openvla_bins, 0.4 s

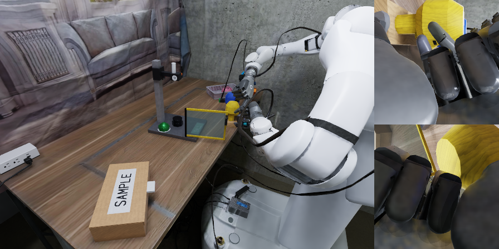R 242 -95 1021, -69 62 36, 14 -38 91, 87, tips -56 -112 235, -55 -218 235, -13 -141 136, 7 -140 130, 21 -146 122. L 245 -26 943, -67 3 74, 47 -77 45, 37, tips -62 147 220, -62 194 220, -25 149 130, -6 151 126, 10 156 118. Camera 546, 0 -86 -51

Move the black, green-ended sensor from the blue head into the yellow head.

159 110 122 130 130 149 244 128 128 128 128 128 128 128 128 128 128 128 128 128 128 128 128 128 128 128 128 128 107 128 128 128 128 128 128 128 128 128 128 128 128 128 128 128
